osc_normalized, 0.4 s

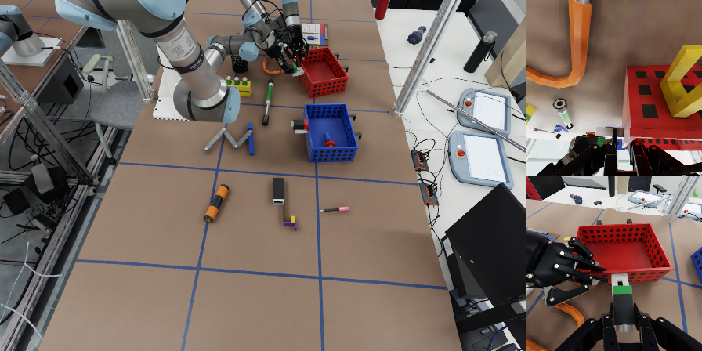R 464 153 96, 55 14 -83, 27 -96 2, 35. L 520 214 82, 23 -75 -62, 96 29 0, 21. Camera 416 -1124 1014, -3 58 -82, 100 6 1

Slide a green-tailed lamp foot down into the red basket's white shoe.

[0.088, 0.028, -0.002, 0.000, 0.000, 0.000, 1.00, 0.000, 0.000, 0.000, 0.000, 0.000, 0.000, 0.54]
